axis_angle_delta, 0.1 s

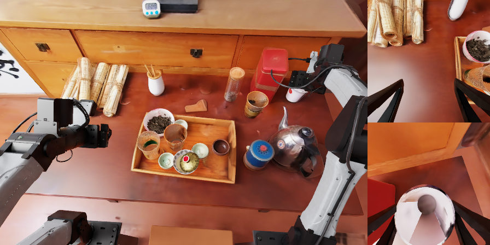R 577 -447 86, 57 -13 -81, -23 -97 0, 83. L 279 302 156, 60 -2 -80, -3 -100 0, 88. Camera -17 -1 709, 53 4 -85, 5 -100 -1

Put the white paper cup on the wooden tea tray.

right rotation: -0.40 -0.80 0.44 0.1; gripper: 7.6
left position: 0.0 0.0 0.0; gripper: 8.9
